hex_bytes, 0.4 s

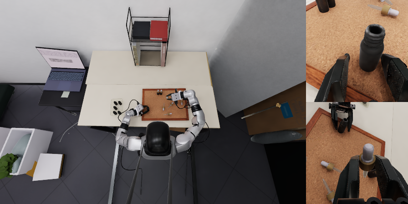R 101 865 366, -83 55 7, -21 -43 88, 19. L -61 1017 328, 83 38 41, 45 -2 -89, 40. Camera 1045, -1 93 36, 100 1 0

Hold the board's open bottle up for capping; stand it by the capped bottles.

8D87C98157C995E9D8FFF8118018057F680E7F9FFF
